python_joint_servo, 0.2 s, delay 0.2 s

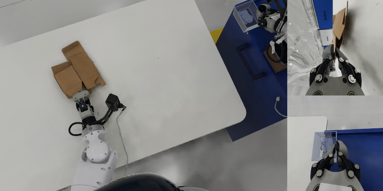R joints -50 -41 92 -46 -45 -32 33, 548 -626 184, 81 3 -59, -2 -100 -8, 2. L joints 50 -97 -44 -34 154 22 -30, 578 37 49, 97 -5 -22, -23 -3 -97, 2. Camera 203 -40 1126, 25 -11 -96, -42 -91 0
right.servo_j([-0.869, -0.715, 1.598, -0.808, -0.786, -0.551, 0.576])
right.gripper.move(0.002)
left.servo_j([0.870, -1.695, -0.767, -0.598, 2.693, 0.392, -0.515])
left.gripper.move(0.002)

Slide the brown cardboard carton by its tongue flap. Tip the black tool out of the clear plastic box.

right.servo_j([-1.001, -0.679, 1.700, -1.074, -0.672, -0.429, 0.738])
right.gripper.move(0.000)
left.servo_j([0.982, -1.642, -0.726, -0.749, 2.750, 0.402, -0.591])
left.gripper.move(0.000)
